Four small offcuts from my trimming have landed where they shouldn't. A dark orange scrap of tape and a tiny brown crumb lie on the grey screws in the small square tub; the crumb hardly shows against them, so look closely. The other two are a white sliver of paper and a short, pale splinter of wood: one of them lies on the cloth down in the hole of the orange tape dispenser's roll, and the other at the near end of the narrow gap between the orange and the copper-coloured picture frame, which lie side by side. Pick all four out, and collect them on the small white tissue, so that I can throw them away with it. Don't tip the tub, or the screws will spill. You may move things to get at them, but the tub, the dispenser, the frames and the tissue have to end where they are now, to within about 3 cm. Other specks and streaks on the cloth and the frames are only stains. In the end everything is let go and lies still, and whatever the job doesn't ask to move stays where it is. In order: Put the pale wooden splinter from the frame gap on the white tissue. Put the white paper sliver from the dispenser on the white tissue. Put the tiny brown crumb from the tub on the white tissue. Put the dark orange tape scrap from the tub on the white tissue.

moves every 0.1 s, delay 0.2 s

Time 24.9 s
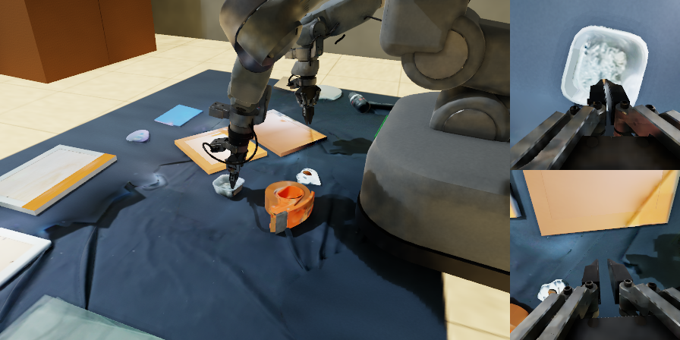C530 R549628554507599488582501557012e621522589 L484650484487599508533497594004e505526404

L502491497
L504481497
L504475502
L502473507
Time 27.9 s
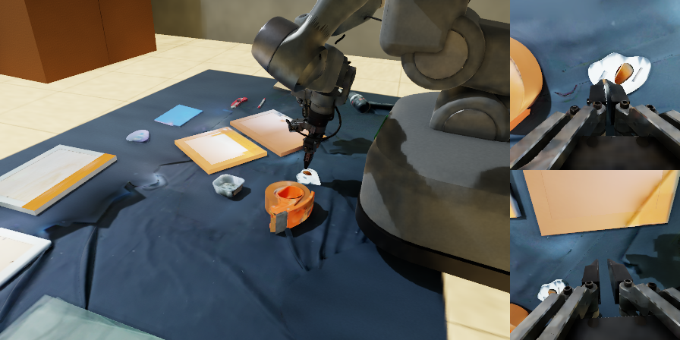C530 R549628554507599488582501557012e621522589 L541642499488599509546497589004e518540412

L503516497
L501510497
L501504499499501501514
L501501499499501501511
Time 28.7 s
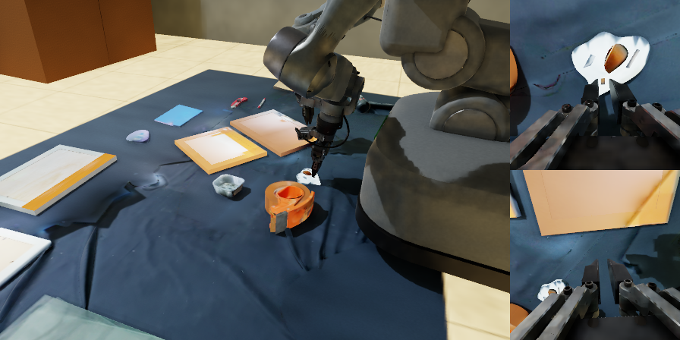C530 R549628554507599488582501557012e621522589 L546648500488599509548498588013e523543415

L505472497
L507466495
L509467494
L510470494
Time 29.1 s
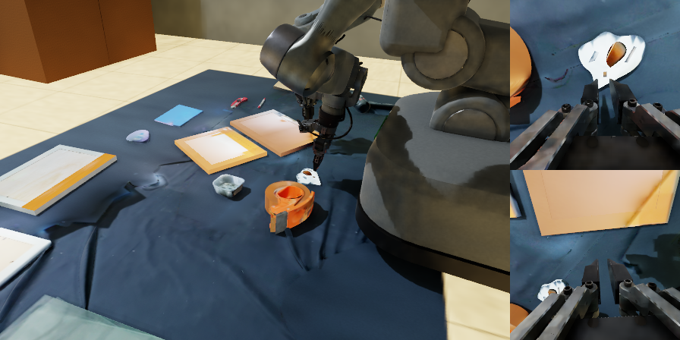C530 R549628554507599488582501557012e621522589 L547640498488599509548498588014e521542413

L509477494
L508481495e491494501
L504490497e492495503
L501496499
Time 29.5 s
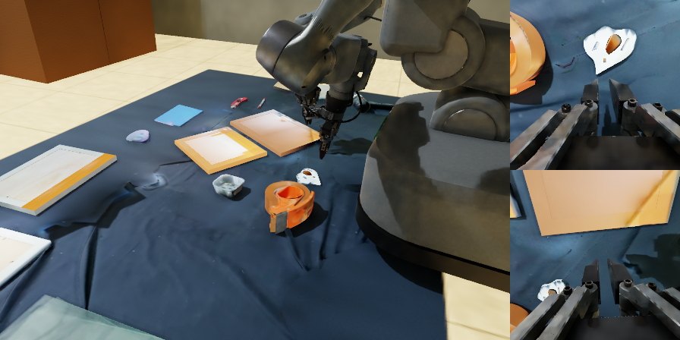C530 R549628554507599488582501557012e621522589 L551629496488599509548498588014e519540410

hold
L501500498
L501501498
L501501498
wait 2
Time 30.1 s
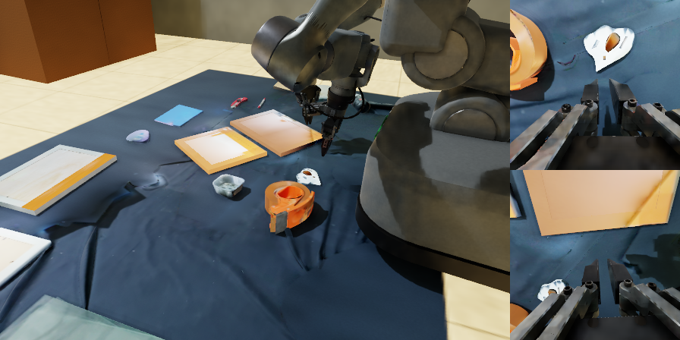C530 R549628554507599488582501557012e621522589 L551628495488599510548497588014e518539411

hold
hold
hold
hold
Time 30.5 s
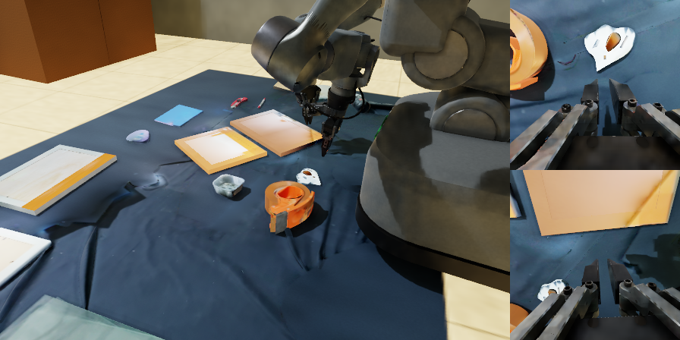C530 R549628554507599488582501557012e621522589 L551628495488599509548497588014e517539411

hold
hold
hold
hold
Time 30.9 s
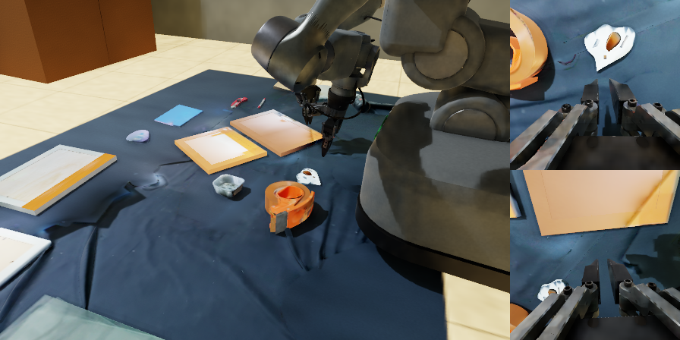C530 R549628554507599488582501557012e621522589 L551628495488599509548497588014e518539411

hold
hold
hold
hold
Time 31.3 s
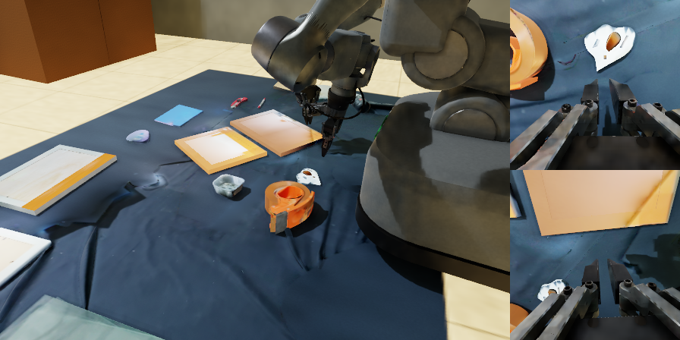C530 R549628554507599488582501557012e621522589 L551628495488599509548497588014e518539411

done
